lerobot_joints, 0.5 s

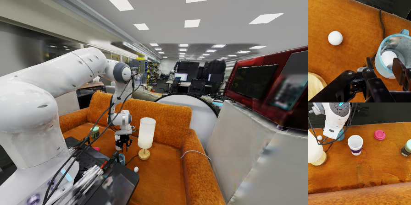R joints -6 60 7 -117 -41 142 8, 368 -36 143, -42 -33 -84, -50 86 -9, 33. Camera -65 -427 817, 87 33 -35, 39 -92 10
{"j1.pos": -5.6, "j2.pos": 59.6, "j3.pos": 6.6, "j4.pos": -116.6, "j5.pos": -41.1, "j6.pos": 141.6, "j7.pos": 8.5, "grip.pos": 38}

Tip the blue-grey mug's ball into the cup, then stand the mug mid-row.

{"j1.pos": -6.5, "j2.pos": 59.9, "j3.pos": 7.0, "j4.pos": -116.1, "j5.pos": -39.8, "j6.pos": 142.2, "j7.pos": 6.3, "grip.pos": 38}
